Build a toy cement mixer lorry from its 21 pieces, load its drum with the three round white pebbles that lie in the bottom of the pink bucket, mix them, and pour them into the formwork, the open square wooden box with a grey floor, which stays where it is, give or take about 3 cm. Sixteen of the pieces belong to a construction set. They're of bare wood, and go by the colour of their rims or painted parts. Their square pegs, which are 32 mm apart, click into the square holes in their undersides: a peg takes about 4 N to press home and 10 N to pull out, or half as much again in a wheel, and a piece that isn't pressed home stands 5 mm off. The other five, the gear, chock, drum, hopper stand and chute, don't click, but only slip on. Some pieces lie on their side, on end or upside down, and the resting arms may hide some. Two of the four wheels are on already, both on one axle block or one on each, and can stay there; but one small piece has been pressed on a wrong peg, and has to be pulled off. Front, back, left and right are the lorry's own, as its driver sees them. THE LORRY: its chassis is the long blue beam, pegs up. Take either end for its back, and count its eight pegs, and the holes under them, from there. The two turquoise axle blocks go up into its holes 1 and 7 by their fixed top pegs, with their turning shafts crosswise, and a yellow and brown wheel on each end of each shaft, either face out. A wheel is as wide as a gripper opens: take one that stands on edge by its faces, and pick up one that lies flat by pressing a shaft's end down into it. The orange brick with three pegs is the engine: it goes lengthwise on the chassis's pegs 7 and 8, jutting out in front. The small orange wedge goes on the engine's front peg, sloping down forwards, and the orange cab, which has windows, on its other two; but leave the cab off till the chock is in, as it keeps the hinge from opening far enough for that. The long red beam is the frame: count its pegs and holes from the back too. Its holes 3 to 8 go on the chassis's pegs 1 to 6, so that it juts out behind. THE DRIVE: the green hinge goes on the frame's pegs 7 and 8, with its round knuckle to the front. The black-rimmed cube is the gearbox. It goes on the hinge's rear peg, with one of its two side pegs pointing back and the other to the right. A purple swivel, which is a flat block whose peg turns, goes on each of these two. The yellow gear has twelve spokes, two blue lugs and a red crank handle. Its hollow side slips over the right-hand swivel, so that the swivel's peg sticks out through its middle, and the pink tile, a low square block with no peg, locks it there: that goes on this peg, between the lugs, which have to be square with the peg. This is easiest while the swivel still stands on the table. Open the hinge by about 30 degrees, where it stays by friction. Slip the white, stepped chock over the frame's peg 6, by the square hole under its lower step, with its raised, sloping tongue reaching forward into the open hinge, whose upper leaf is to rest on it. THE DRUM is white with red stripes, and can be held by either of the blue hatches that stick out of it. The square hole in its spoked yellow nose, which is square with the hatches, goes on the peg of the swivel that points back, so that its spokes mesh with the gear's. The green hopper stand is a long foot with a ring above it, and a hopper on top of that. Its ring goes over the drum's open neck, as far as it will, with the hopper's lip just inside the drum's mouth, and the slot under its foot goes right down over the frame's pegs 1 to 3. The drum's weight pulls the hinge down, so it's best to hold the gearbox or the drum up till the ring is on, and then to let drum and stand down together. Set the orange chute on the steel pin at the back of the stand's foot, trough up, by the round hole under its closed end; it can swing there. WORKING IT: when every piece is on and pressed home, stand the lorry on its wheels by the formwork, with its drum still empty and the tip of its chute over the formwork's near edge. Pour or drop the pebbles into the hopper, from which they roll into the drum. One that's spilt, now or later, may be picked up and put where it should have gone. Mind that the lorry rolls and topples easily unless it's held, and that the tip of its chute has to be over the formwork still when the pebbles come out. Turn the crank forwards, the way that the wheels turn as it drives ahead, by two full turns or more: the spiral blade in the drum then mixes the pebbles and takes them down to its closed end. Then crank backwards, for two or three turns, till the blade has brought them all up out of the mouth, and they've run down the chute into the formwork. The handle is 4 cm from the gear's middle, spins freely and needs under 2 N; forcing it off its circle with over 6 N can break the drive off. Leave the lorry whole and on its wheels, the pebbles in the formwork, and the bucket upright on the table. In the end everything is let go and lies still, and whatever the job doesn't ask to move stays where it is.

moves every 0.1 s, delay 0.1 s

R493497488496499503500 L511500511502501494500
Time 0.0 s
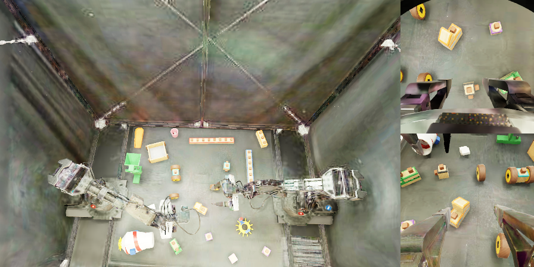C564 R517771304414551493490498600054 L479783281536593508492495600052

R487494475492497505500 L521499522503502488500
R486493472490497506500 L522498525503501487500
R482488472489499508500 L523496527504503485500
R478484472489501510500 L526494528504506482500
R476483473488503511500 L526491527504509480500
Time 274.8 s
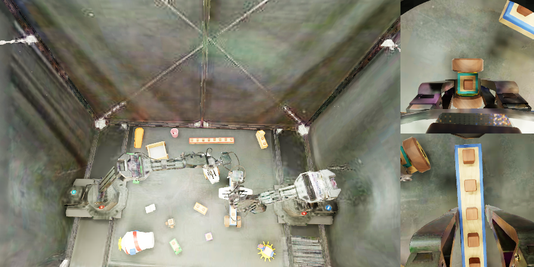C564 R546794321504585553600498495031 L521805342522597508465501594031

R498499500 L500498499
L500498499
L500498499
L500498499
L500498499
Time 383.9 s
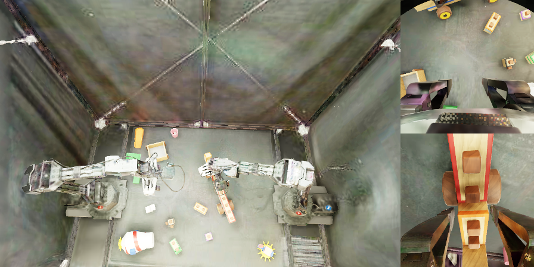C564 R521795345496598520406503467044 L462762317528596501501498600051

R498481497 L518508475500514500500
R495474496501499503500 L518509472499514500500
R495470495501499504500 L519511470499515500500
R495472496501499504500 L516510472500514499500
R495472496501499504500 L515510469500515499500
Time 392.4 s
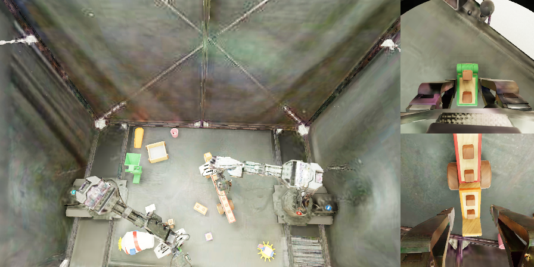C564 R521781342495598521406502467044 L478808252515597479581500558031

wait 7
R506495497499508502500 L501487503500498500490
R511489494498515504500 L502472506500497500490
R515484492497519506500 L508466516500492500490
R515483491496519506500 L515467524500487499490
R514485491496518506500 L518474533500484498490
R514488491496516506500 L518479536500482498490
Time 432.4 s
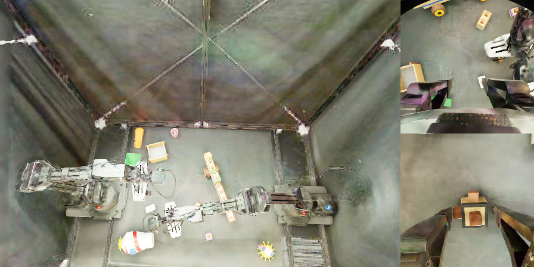C564 R470807279476597494475500597049 L453755311530595502498499600050

R502508500
R501505500
R501502500
hold
hold
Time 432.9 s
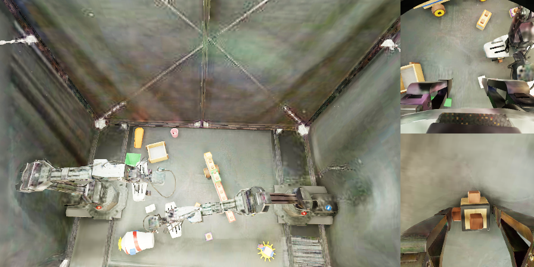C564 R470809279477597494475500597049 L453755311530595502498499600050

R500500500500500500460
R500500500500500500460
R500499500500500500460
R500500500500500500460
R500500500500500500460
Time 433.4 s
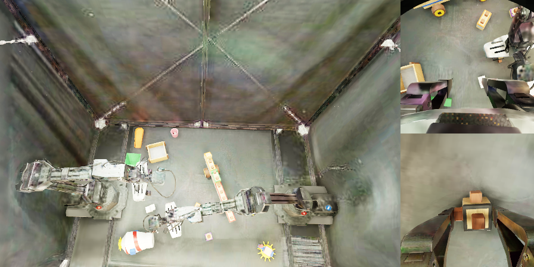C564 R470809279477597494475500597042 L453755311530595502498499600050

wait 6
R501485502
R502471504500499500490
R505465513501493499490
R507460521502488500490
R511462530503484500490
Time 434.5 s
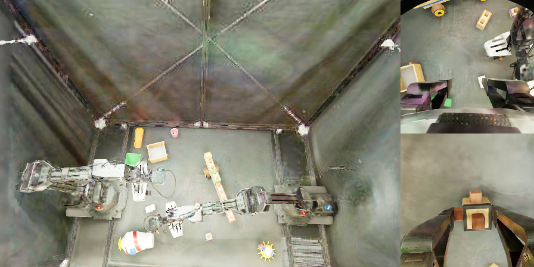C564 R473804281482598494466500594042 L453755311530595502498499600050

R514466538503483499490
R512478527502489499490
R514481526501488499490
R519480527502483498490
R523476531502480498490
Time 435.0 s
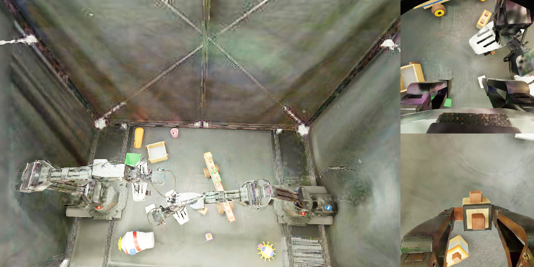C564 R479796293486599493444498583042 L453755311530595502498499600050

R525476535501481497490
R526476534500481497490
R528478532500480497490
R529479529500480497490
R530479528499480498490
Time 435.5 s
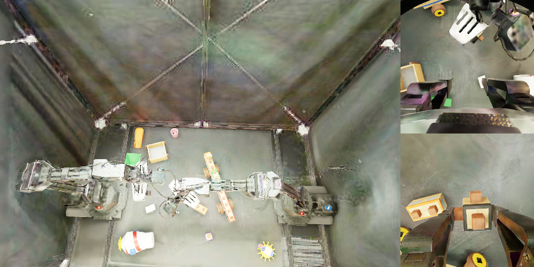C564 R488789305493599491422500562042 L453755311530595502498499600050

R531480525498479498490
R532481525498479498490
R533482524497480498490
R533482522497480498490
R534483520496480498490
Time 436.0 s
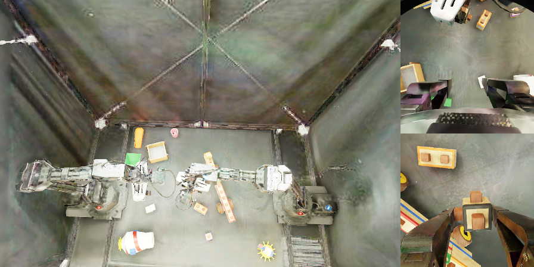C564 R501781317500599487404504529042 L453755311530595502498499600050

R535483519496480499490
R535485517495480499490
R535486516495480499490
R536486515494480499490
R537487513494480499490
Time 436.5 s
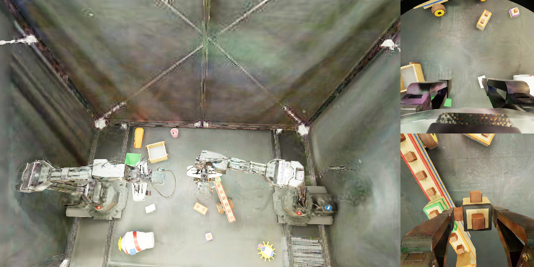C564 R514775325505598482400505495042 L453755311530595502498499600050

R536489510493481499490
R532491508494483500490
R525494505495488500490
R520500503496491500490
R518506503496492500490
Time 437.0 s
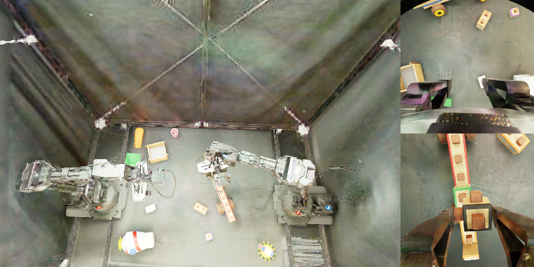C564 R524771329508597477404501471042 L453755311530595502498499600050

R514507501497494499490
R509507501498498499490
R507509499
R506510500
R505510500
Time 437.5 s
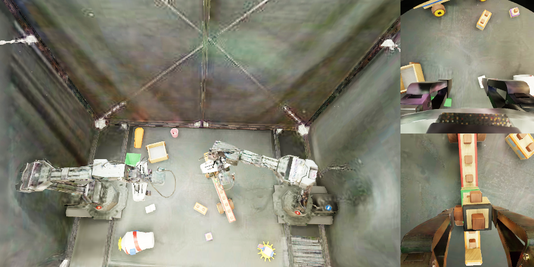C564 R527774329509597476406501466042 L453755311530595502498499600050

R506511500
R506511499
R506509499498499498490
R505506500
R506505499498500498490
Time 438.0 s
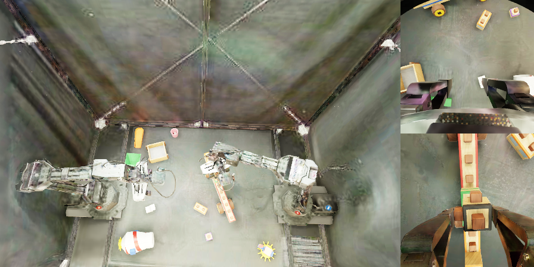C564 R527776329509597476406500466042 L453755311530595502498499600050

R506505500498500498490
R505505499498500498490
R505506500498500498490
R504504499
R503503499
